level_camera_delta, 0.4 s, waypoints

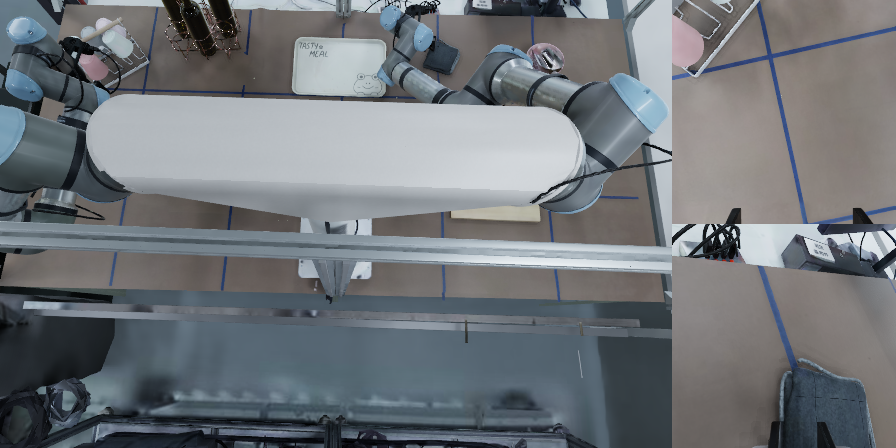R 375 1383 1067, 62 76 19, 77 -53 -36, 33. L -789 1152 696, -2 100 -2, 97 1 -24, 88. Camera 1422, 0 97 23, 100 0 0

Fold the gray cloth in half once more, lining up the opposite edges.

R503505500500500500501
